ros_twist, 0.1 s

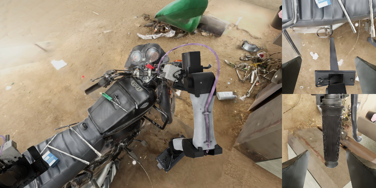R 174 -447 378, 40 -51 -76, 40 -64 65, 61. L 278 300 303, 47 -1 -88, 0 -100 1, 87. Camera -5 4 960, 40 -32 -86, -62 -78 0

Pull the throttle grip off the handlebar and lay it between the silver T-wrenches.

right_twist: {linear: {x: 0.001, y: -0.005, z: 0.000}, angular: {x: 0.00, y: 0.00, z: 0.00}}
right_gripper: {position: 0.060}
left_twist: {linear: {x: 0.000, y: 0.000, z: 0.000}, angular: {x: 0.00, y: 0.00, z: 0.00}}
left_gripper: {position: 0.087}
